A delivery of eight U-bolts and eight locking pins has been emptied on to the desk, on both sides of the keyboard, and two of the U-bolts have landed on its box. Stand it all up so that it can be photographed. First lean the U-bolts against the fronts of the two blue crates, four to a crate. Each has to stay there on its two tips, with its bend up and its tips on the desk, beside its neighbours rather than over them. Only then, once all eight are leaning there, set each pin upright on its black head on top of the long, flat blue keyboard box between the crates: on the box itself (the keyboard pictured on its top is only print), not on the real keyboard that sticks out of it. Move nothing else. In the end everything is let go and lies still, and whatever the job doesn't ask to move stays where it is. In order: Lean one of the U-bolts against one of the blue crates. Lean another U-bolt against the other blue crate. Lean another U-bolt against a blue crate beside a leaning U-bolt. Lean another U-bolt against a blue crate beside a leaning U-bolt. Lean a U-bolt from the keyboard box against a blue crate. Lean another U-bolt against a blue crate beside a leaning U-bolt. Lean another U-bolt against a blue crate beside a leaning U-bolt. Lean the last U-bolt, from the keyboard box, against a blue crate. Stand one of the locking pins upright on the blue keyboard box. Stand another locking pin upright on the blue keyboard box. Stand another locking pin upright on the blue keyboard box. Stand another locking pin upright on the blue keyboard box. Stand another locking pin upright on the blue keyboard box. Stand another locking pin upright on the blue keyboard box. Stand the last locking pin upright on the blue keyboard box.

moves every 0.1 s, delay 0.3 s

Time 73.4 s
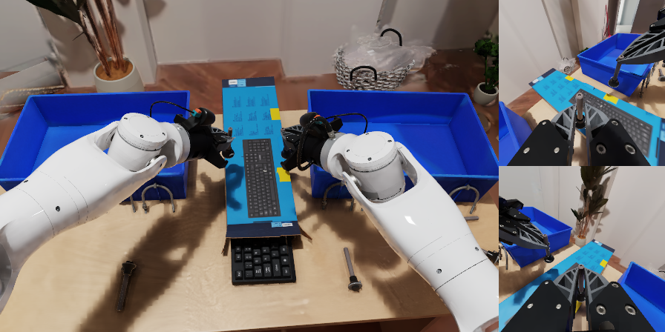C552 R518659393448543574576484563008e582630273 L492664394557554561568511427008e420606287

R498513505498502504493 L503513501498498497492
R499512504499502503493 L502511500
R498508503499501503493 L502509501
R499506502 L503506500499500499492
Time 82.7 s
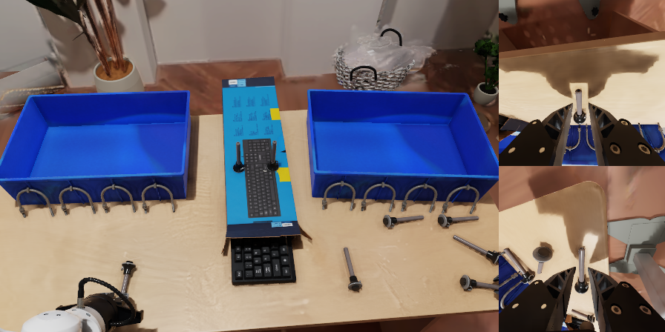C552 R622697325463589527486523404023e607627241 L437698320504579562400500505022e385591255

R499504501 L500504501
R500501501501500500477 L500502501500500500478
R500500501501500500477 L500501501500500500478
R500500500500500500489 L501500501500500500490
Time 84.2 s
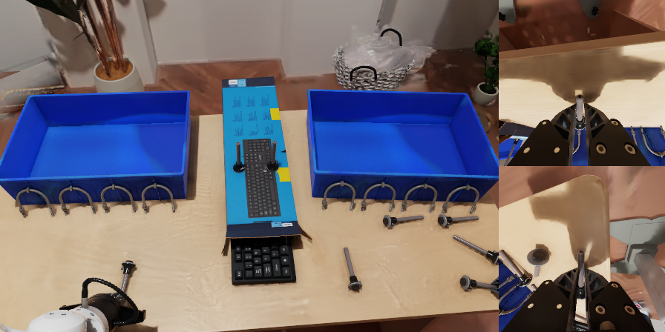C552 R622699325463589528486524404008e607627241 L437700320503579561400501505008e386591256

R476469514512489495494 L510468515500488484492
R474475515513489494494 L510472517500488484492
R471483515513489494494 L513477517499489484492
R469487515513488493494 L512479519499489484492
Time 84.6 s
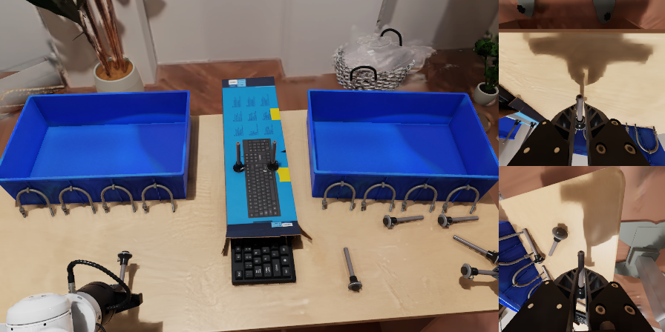C552 R617687328464587533495533406008e609626236 L440689322509580560401516493008e383588249

R467490515513488493494 L514482520499489485492
R467491515513489493494 L514485521498488485492
R466493515513489493494 L517488521498489485492
R465494515513489492494 L517490521497489485492
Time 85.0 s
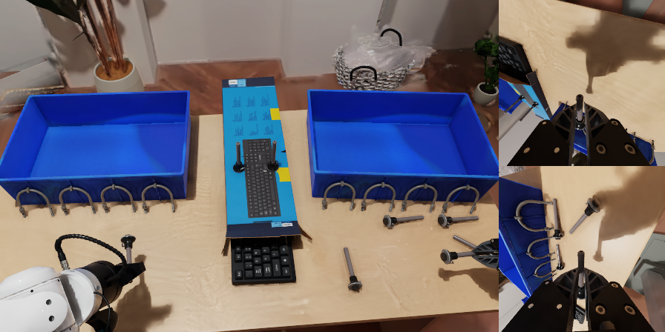C552 R606680335466584543514550414008e609627231 L445681327517579559410537476008e382587247

R465496514512489492494 L518493520496489485492
R464496514512489492494 L518493521497489485492e505508512
R465496514512489491494e488514501 L518495520496489485492e506509512
R464496514512489491494e488514501 L518497519495489484492
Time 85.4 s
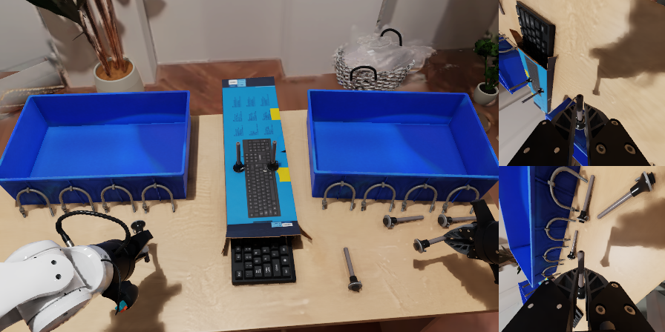C552 R593677342468578553533562428008e606631230 L452676335525577558427555460008e384587252

R463495515513490491494 L518496520495489485492
R463495515513490491494 L517497520495489485492
R463496515512491491494 L519497520495489485492
R465496515512491490494 L518498519494489485492
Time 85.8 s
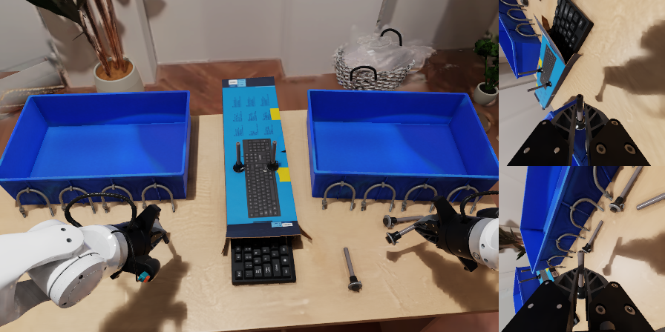C552 R580676347470573562551567446008e602635230 L460674342533575558448565445008e387590258

R464496515512491490494 L519497519494490485492
R464497515512491489493 L518498520494490485492
R463496515512491489493 L518498520493490485492
R464496515511492489493 L518498520492490485492
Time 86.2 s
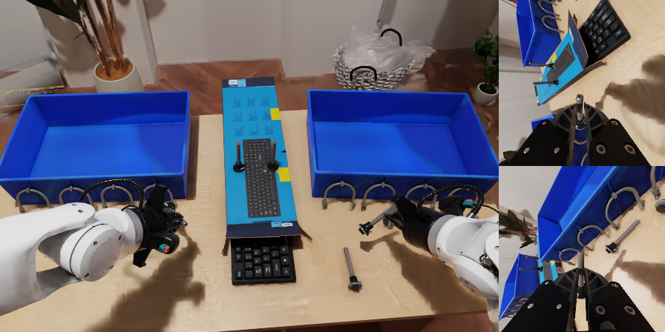C552 R566675354472566570567566465008e599639232 L468673350540572557474569432008e390593264

R464496516511492489493 L518497521493490485492
R464496517512492489493 L518497521493490485492
R466497517512493488493 L517497521492491485492
R466498517511493488493 L517497521492491485492
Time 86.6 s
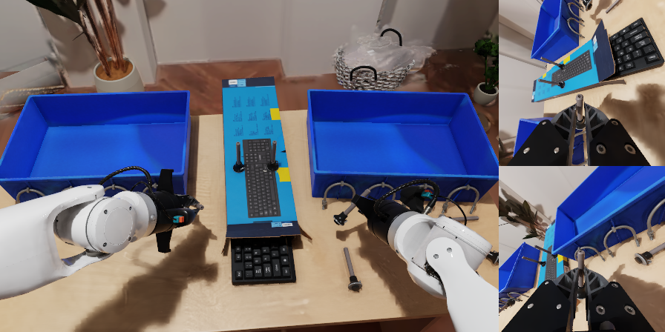C552 R553674360474558577581557484008e595641236 L476673357548568555499563423008e395597269

R466497518511494488493 L516497522491490486492
R467497519511494487493 L517497522491491486492
R467497519511494487493 L516496523491491485492e517517510
R469497521511495487493e479505520 L514497523490491485492e518518509
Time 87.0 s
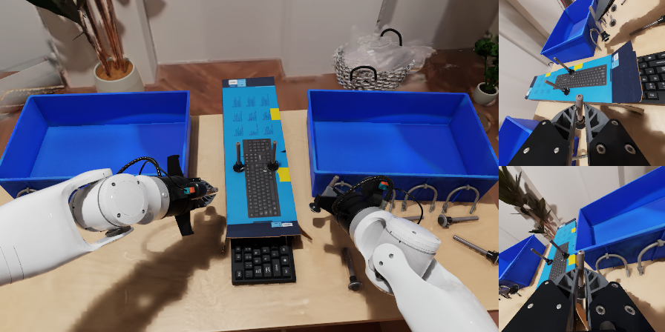C552 R539673367476548584591542502008e590643243 L483672365555564554523550417008e400602274

R471497523510495487493e478504522 L513498523490491485492
R472496525510495487493 L512496524490491486492
R484497517507498492493 L506497515494495492492
R485501515505498494493 L505498516495495492492
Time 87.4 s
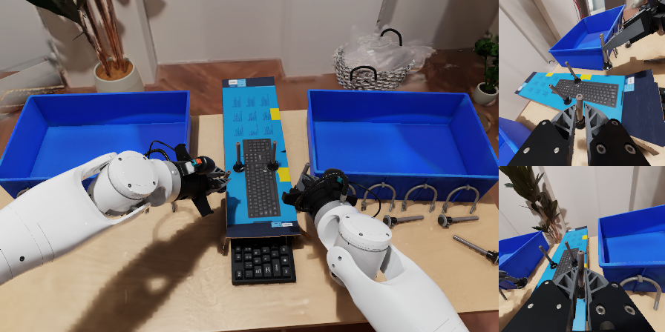C552 R527672375478539589596522514008e584645251 L490670373561559552543531415008e407607278

R485503519505498493493 L507500519493494490492
R484501518505498494493 L508500519493495491492
R491506511503499496493 L505505514495497494492
R495511506502500497493 L502510511497497495492
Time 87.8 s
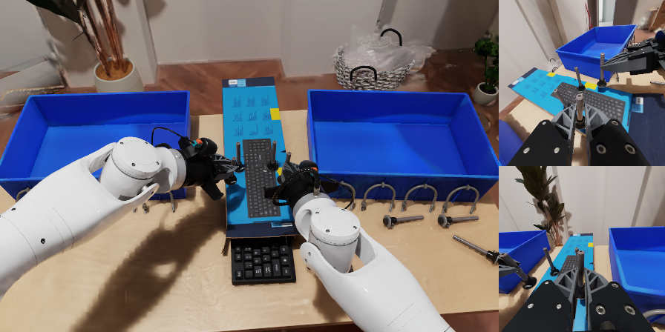C552 R519671383479533592598508520008e577644258 L494670380565556551554514417008e413611281

R497511504 L501512508497497496492
R497509503501499498493 L501510506497498497492
R499504503 L501504505
R499504502 L500504503
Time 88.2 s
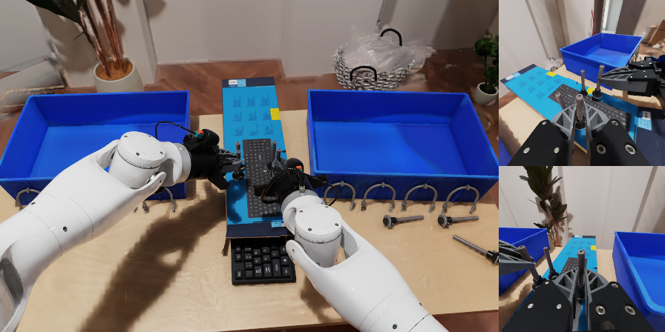C552 R516674387480530593598502521008e573644262 L496672385568553551558503419008e420613284

R499504501 L499505501
R499506501 L499507500
R500506501 L499508501
R500505500 L500507501
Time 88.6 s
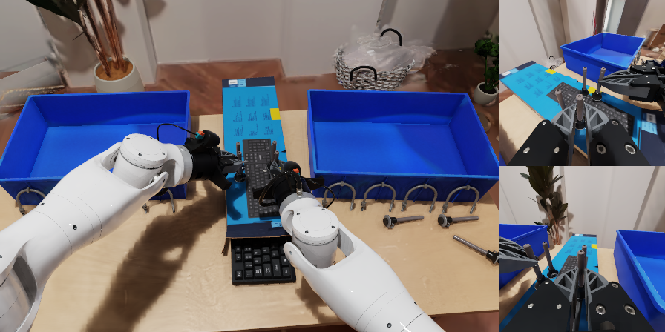C552 R515677388479530593598500522008e572644263 L496675387568553550559500419008e423615285

L499504500
hold
hold
hold
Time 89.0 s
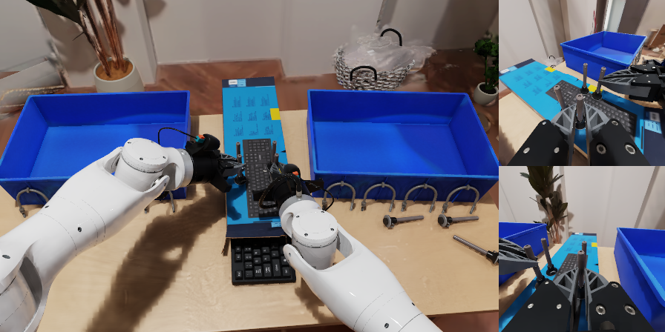C552 R515679388479530593598500522008e571644263 L497677387568553550559500419008e425616285

hold
L499501501
hold
R500500500500500500516 L500501500500499500515
R500500500500500500516 L501501500500500499515
R500500500500500500513 L500501499499500499512
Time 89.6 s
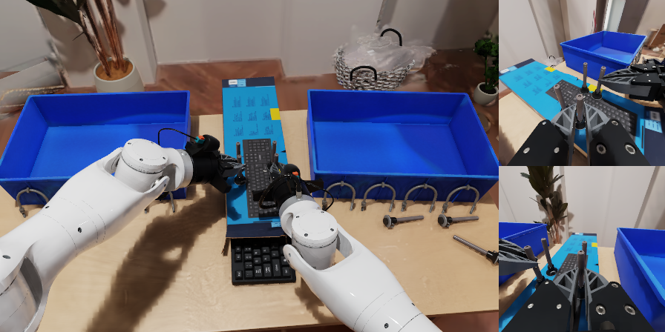C552 R515679388479529593598500522008e571644263 L496678387568553551559500419008e425616285

hold
hold
hold
hold
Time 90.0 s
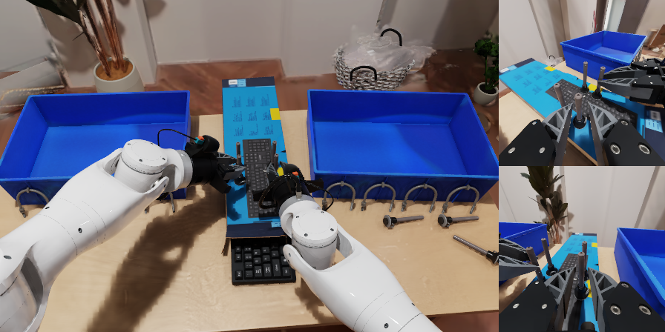C552 R515679388479529593598500522022e571644262 L496678387569553550559500419022e425616285

R503498487 L496497498
R506497473 L492494495
R515497469497502505500 L490493494
R522497471494503509500 L491494493
R523496478494503508500 L493496494
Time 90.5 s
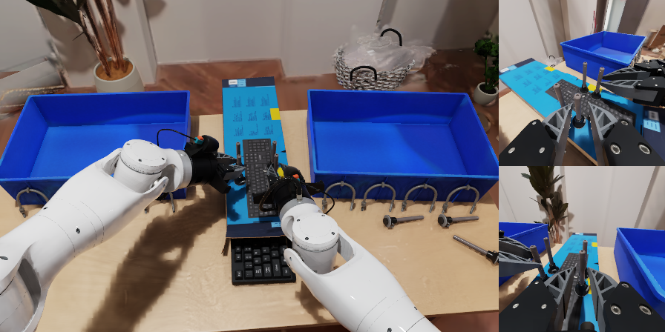C552 R516679385479529593598500522023e573645260 L496677386569552550559500420022e423616284

R526498483493504509500 L490495492
R530499485491506512500 L487494489
R523499492494504508500 L490496493
R524498495494504509500 L489496491
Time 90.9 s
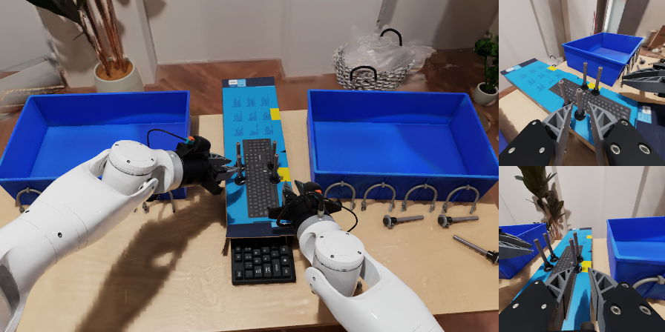C552 R524678374479535591598512518023e582646251 L492675383569552551559500420022e418615282

R530500493490506512500e506501485 L487493488
R525499496494505507500e503502488 L487496492
R523498497494505509500 L488496491
R529500496491506512500 L486494487
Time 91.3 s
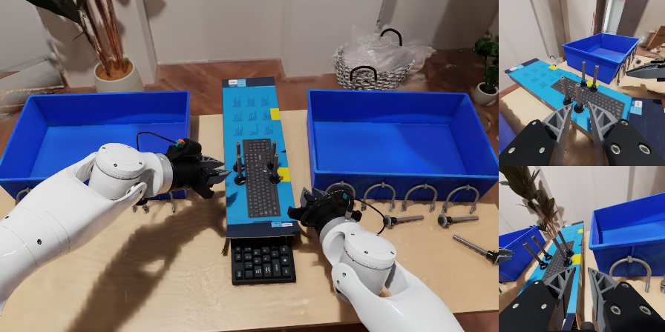C552 R534679370479543588596528509023e587645245 L487673380569552550559500420022e412614279

R526497499495505507500 L487496492
R525498498494506507500 L488496491
R530501496490507511500 L486495487
R525498499494506507500 L487496491
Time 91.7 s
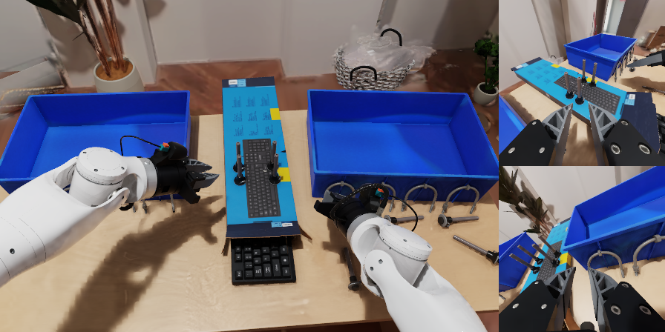C552 R544679368480549585591541498023e589645241 L482671376568552551560500420022e406612275

R527500499494506507500 L489496490
R530502496491508511500 L487494487
R527500500494507507500e498502498 L487497491
R525500499494506507500 L488496491
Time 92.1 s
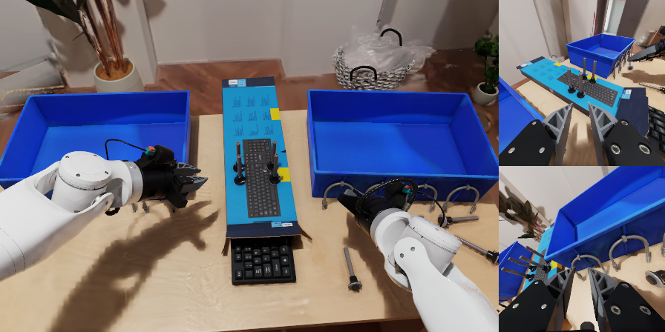C552 R554680367480555581585551486023e590644240 L477669372568552551560500420022e401610271

R531502497490509510500 L486494487
R527500499493507506500 L487496491
R525497501495507507500 L489496490
R531500499491509510500 L487494486
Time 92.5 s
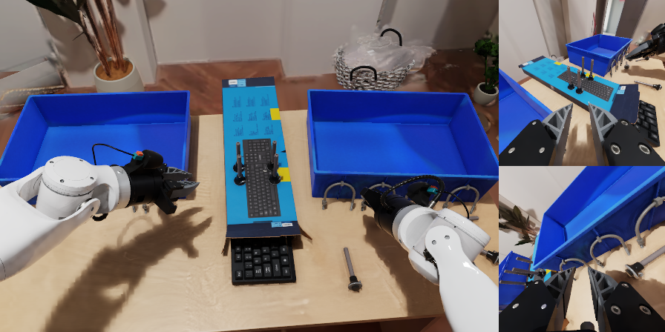C552 R564681366480562576576559472023e590644239 L472667368568553550560500420022e397608267

R526498501494507506500 L488496491
R525497501495507506500 L488496491e493500488
R530500498491510509500 L487495487e491498485
R525498500494508506500 L487497491
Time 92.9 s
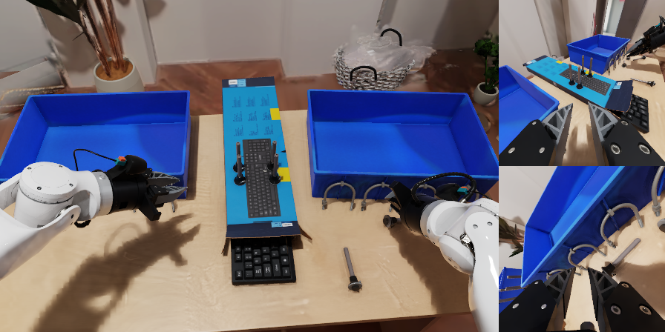C552 R575681365481568571565562457023e590644241 L466666363568553551560500420022e392606262

R524497500494508506500 L489497491
R531500498491510509500 L488495488
R525498501495507506500 L488497492
R525498500494508505500 L490497492
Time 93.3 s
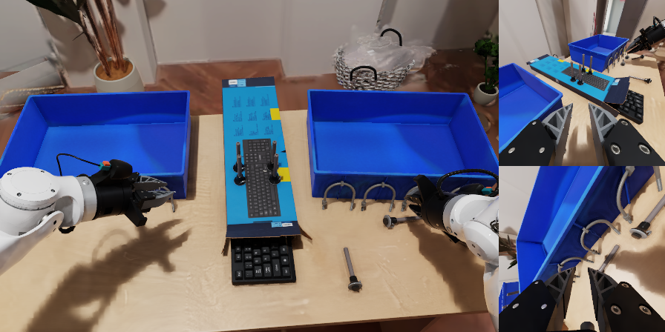C552 R585682364482573566554563444023e591643244 L461664360568553551560500420022e389605257

R530500497491511508500 L489496489
R525497500495508505500 L490498493
R525498500494509505500 L492499493
R530499498491511507500 L491498491
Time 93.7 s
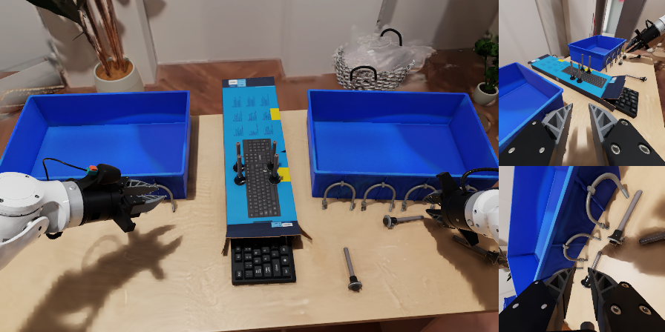C552 R595683363482579559540561431023e591640248 L457663356569552551560500420022e387603253

R524497499495508505500 L491499493
R521498499496507504500 L494501495
R521501498495508504500 L497502495
R523499499495508504500 L496503495
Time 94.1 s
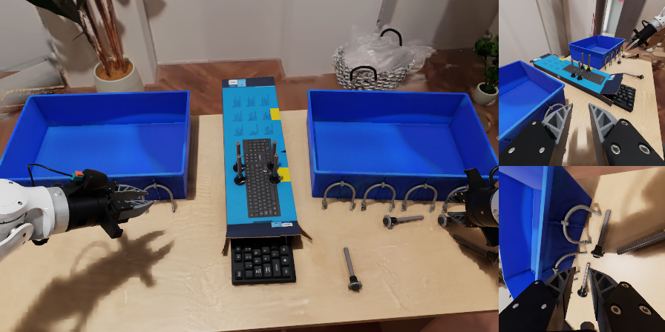C552 R606683362483583553525556421023e593637254 L453662353568553551560500420022e385601250

R517500499496506504500 L497503496
R511503501498504502500 L499504498
R506506502499503501500 L501505500
R503507502499502501500 L501505500
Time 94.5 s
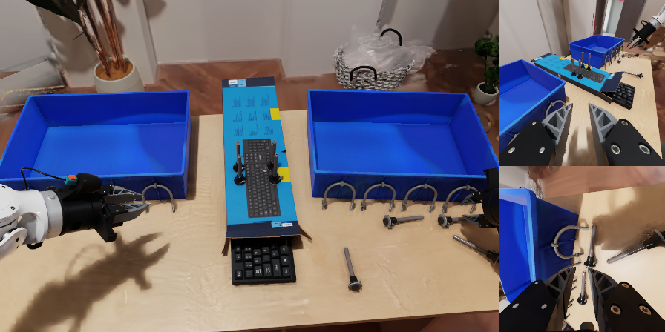C552 R614684361484586549514551415023e594634257 L451662351568552551560500420022e384600248

R502506502 L502504500
R502506502499501501500 L501504501
R502506502498502501500 L502505501
R502505502 L501505501
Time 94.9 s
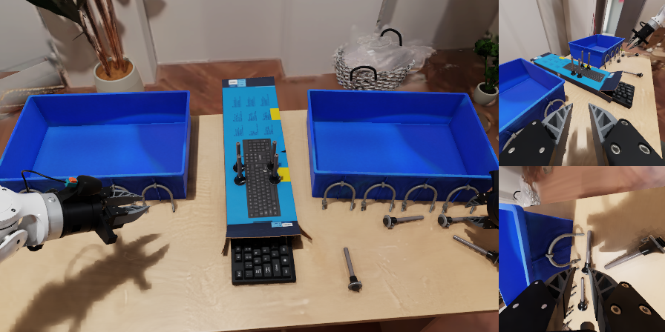C552 R616686361484586548510550414023e594632260 L451664351569552551560499420022e384601248

R501502502 L501503500
hold
hold
hold
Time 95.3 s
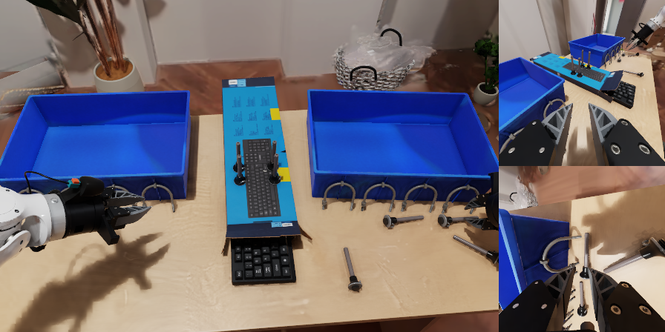C552 R617689362484587546508548413023e593631262 L451665352569552551560499420022e385601249

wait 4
R500508501
R499514503
R498516502
R499508501
R500507501
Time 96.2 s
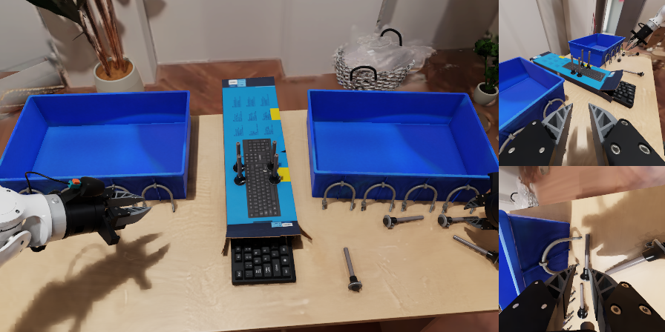C552 R617691363484587547508548413023e593631262 L451665352569552551560499420022e385601249

R500507502
R499508501
R500506501
R500506501
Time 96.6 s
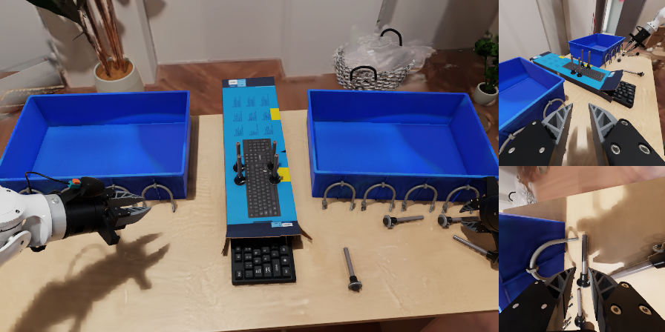C552 R617695363484587547508548413023e592630264 L451665352569552551560500420022e385601249

R499506502
R499505501
R499503501
R500502500500500500478
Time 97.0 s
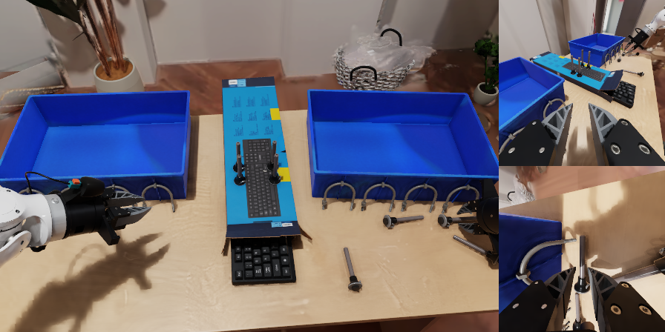C552 R617697364484587547508548413023e592630265 L451665352569552551560500420022e385601249

R500501500500500500478
R500500500500500500490
R500500500500500500493
R500500500500500500493
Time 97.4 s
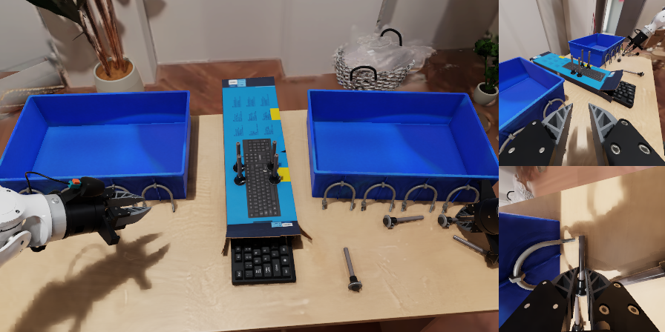C552 R616698364484587547508548413010e591629266 L451665352569552551560500420022e385601249

R500500500500500500493
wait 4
R500489494500501500493
R499478488500503500493
R490476485500507500493
R478481484500511500493
R474487485501509500493
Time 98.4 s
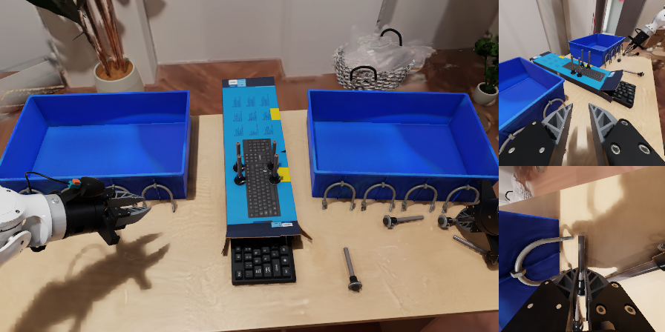C552 R616696362485587546507547412008e591632263 L451665352569552551560500420022e385601249

R472492486501509500493
R470496485500511500493
R467498486500510500493
R470501487501510499493
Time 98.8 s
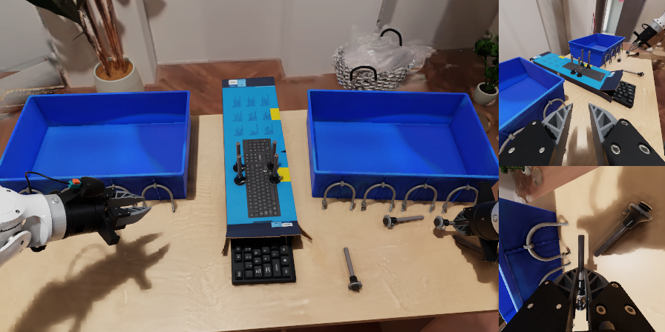C552 R609690356492588547494547412008e589640252 L451665352569552551560500420022e385601249

R473503488502509500493e492511480
R476504489501507500493e496507482
R488502494500503500493
R492506497500502500493
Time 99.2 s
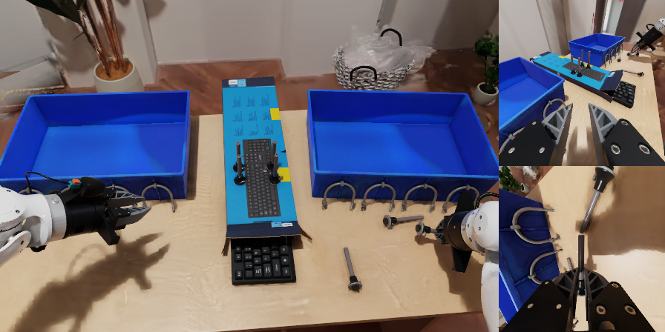C552 R597690351500587548480547414008e584647244 L451665352569552551560500420022e385601249

R494510497500503500493
R493511496500503500493
R495508497501503500493
R497506498e504499495
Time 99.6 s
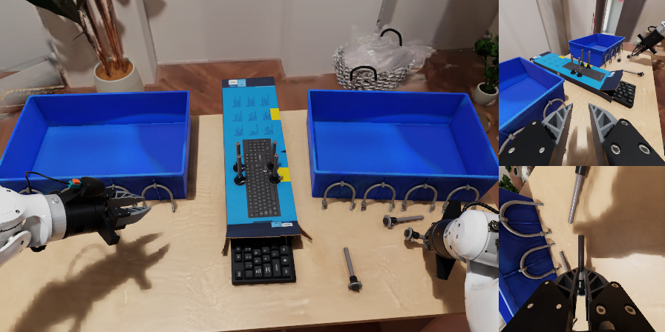C552 R591693348503587549475548416008e582649239 L451665352569552551560500420022e385601249

R498506499e506498497
R501506499
R500508499
R500509499
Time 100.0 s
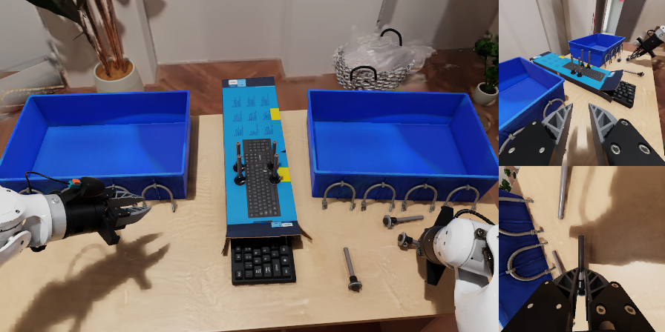C552 R590695348504587549472549417008e581650238 L451665352569552551560500420022e385601249

R499507499
R499503499
hold
hold
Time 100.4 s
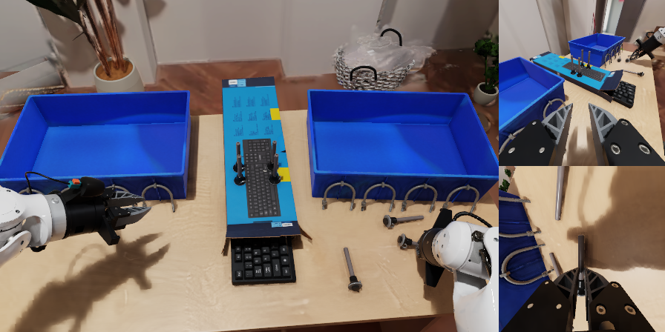C552 R590698348505587549472549417008e582650237 L451665352569552551560500420022e385601249

hold
R499501499500500500514
R500501499500500500512
R500500499500500500509
hold
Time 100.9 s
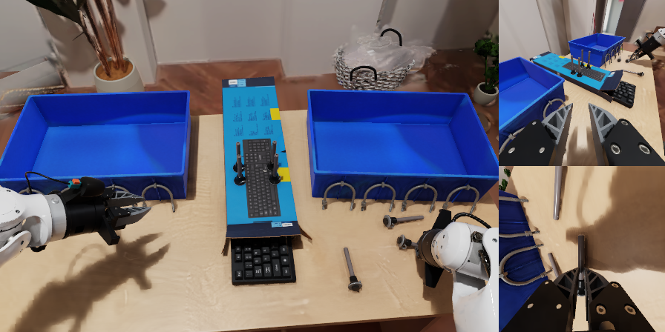C552 R590698348505587549472549417009e582650237 L451665352569552551560500420022e385601249

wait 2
R501499500495499505500
R503498499491497509500
R508497502490497510500
R508500501490497510500
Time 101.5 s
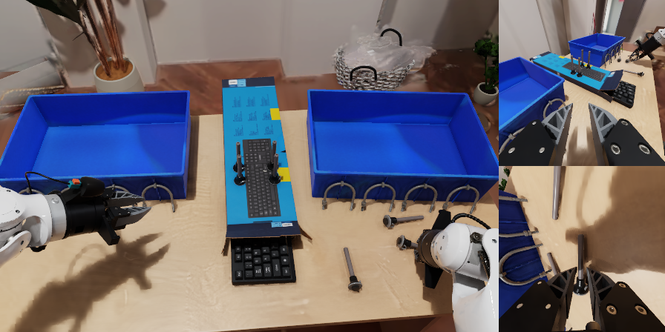C552 R589699347503588548472547416018e582649238 L451665352569552551560500420022e385601249

R507500501490498510500
R507500500490498511500e516480525
R506500501490497511500e517476526
R509502499489497510500
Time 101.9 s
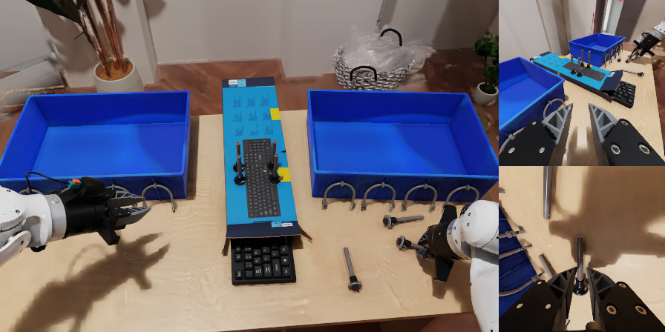C552 R591698347487593534471530409018e585645247 L451665352569552551560500420022e385601249

R505501500490497511500
R505501500490497511500
R505502500493498507500e504475526
R504504500495500505500e505480517
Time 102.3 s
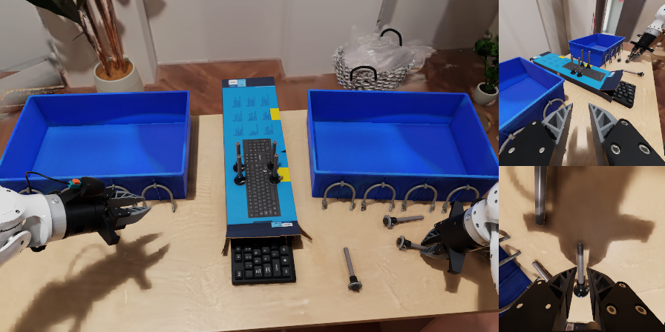C552 R592699347470593520472511405018e589637258 L451665352569552551560500420022e385601249

R506505498497500501482
R502501500499500500482
R500499501500500500492
R501499500500500500493
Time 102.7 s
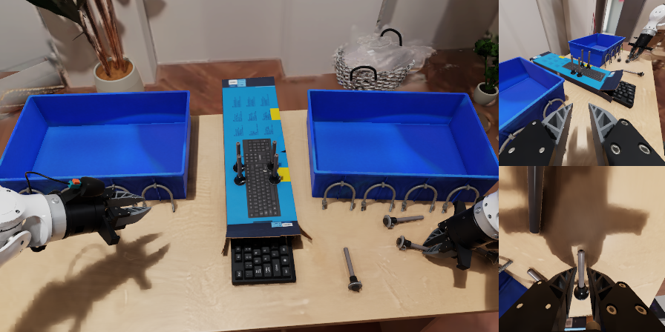C552 R594700346461591510474500403013e590629267 L451665352569552551560500420022e385601249

R501499500500500500493
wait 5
R499487500501499500493
R499474501503498500493
R494465504509493498493
R488465504512489496493
R484470504514487495493
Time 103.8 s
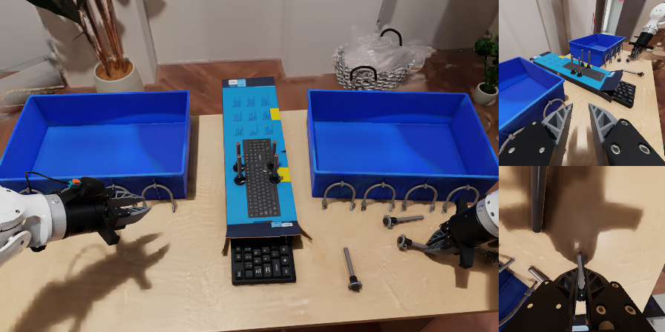C552 R594696346460591511475500403008e591628267 L451665352569552551560500420022e385601249

R482473505515487496493e516499478
R480477506515488495493e517495480
R479482504514487493493
R473486505514487494493
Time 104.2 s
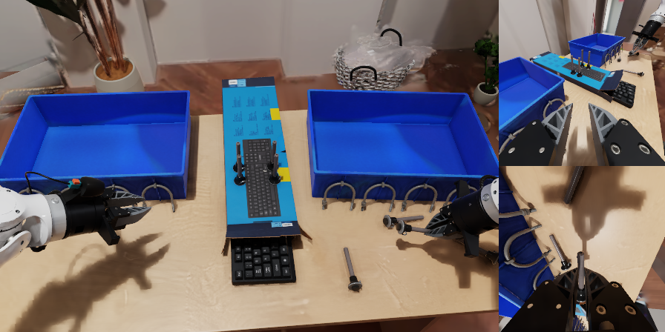C552 R589683349462590521490518402008e597629259 L451665352569552551560500420022e385601249

R472487507514487494493
R472490508514487493493
R471492508514488493493e506497491
R469494507514488493493e506498492
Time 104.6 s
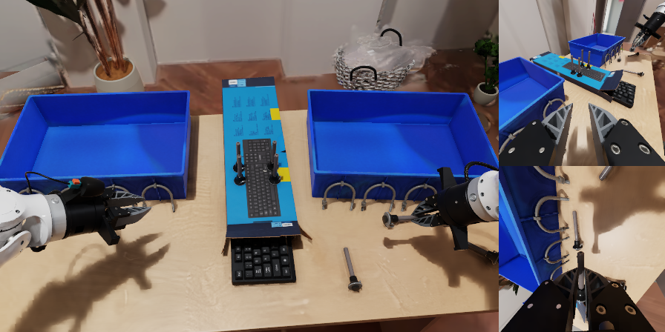C552 R579675352464587533509539408008e601629253 L451665352569552551560500420022e385601249

R470495506514488492493
R469496506514488492493
R468496506514488491493
R467497507513489491493
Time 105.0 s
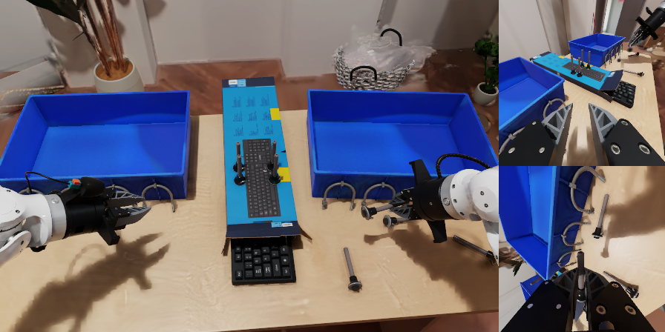C552 R568671356467583545529555421008e602629250 L451665352569552551560500420022e385601249

R466498507513489491493
R467498507513489491493
R467497507514489490493
R466497508514489490493
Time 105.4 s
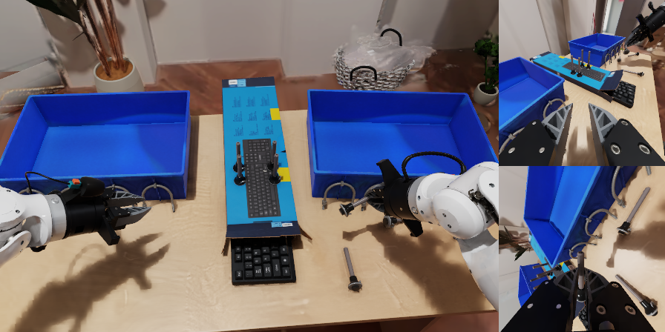C552 R557670359469577556548563439008e601631249 L451665352569552551560500420022e385601249

R465497508513489490493
R467497508513490489493
R466497508513491489493e486510506
R466498507513491489493e485511506
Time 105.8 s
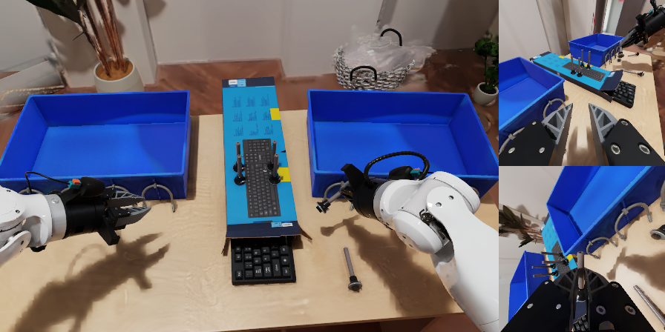C552 R545669363471570566565564460008e598633251 L451665352569552551560500420022e385601249

R465497507513491489493
R466497508513491488493
R466497508513492488493
R468499508513493488493
